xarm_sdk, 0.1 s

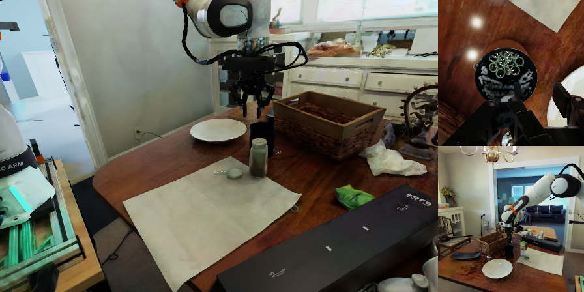R 615 -205 134, 0 0 -100, -51 86 0, 41. Camera 117 -687 382, 53 71 -46, 78 -62 -6
arm.set_servo_cartesian([615.0, -205.1, 134.4, 180.0, 0.0, -149.1])
arm.set_gripper_position(390)

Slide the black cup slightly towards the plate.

arm.set_servo_cartesian([614.2, -204.9, 112.3, 180.0, 0.0, -149.1])
arm.set_gripper_position(392)
